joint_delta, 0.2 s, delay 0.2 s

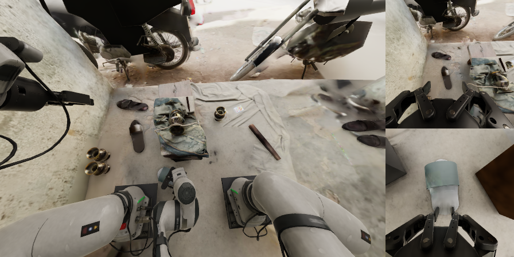R joints -33 -56 138 -142 121 152 -61, 77 65 53, 11 16 -98, 86 -51 1, 40. L joints 9 -63 3 -163 -3 128 12, 351 360 550, 49 0 -87, -1 -100 -1, 89. Camera 97 5 864, 40 -7 -91, -7 -100 5

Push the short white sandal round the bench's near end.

R515448498532592512464499
